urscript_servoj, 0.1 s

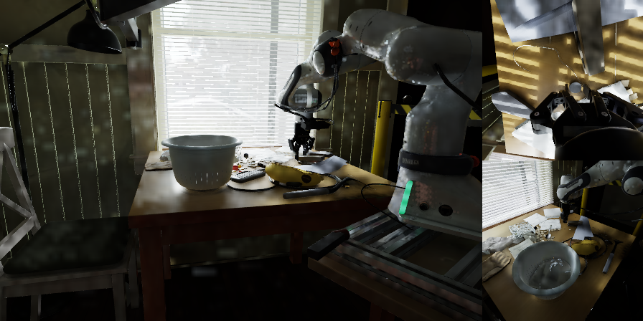R joints -17 68 -20 -58 23 124 -25, 677 -374 20, 0 0 -100, 22 98 0, 42. Camera -257 727 322, 76 -61 -22, -62 -78 1
servoj([-0.3025, 1.1782, -0.3470, -1.0208, 0.3941, 2.1651, -0.4334])
rq_move(132)

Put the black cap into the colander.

servoj([-0.2991, 1.1710, -0.3492, -1.0323, 0.3920, 2.1639, -0.4334])
rq_move(134)
